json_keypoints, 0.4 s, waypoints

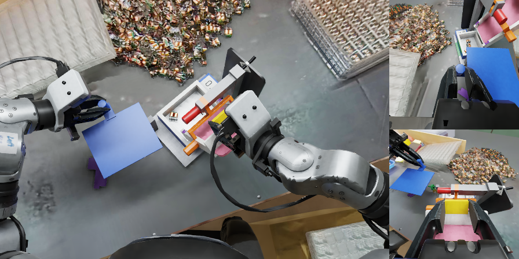R 288 -43 191, 61 58 -54, 69 -72 1, 40. L 319 182 153, 40 -65 -65, -87 -50 -3, 16. Camera 107 3 718, 28 0 -96, 2 -100 0
{"right": {"points": [214.5, -112.5, 256.6, 266.7, -21.6, 191.0, 308.4, -64.7, 191.8]}, "left": {"points": [271.5, 259.5, 230.6, 303.6, 172.5, 152.2, 334.7, 190.5, 153.3]}}

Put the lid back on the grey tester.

{"right": {"points": [213.7, -111.4, 256.8, 280.3, -35.5, 191.2, 294.1, -50.0, 191.5]}, "left": {"points": [332.9, 211.4, 225.5, 384.2, 138.4, 144.6, 399.6, 151.1, 145.4]}}
